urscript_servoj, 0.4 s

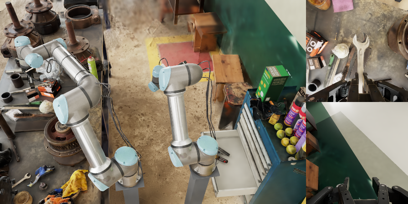R joints 95 -53 92 -48 150 -68, 716 -257 858, 57 -82 8, -46 -23 86, 56. L joints 122 -63 58 -87 -82 -72, 497 727 991, -4 13 -99, -97 -24 1, 13. Camera -790 202 2138, 67 -10 -73, -15 -99 0
servoj([1.6557, -0.9323, 1.6055, -0.8432, 2.6124, -1.1796]) # right
rq_move(92) # right
servoj([2.1244, -1.1049, 1.0185, -1.5174, -1.4356, -1.2480]) # left
rq_move(217) # left

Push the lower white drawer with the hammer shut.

servoj([1.6017, -0.6973, 1.6482, -0.8349, 2.5841, -1.0717]) # right
rq_move(91) # right
rq_move(255) # left
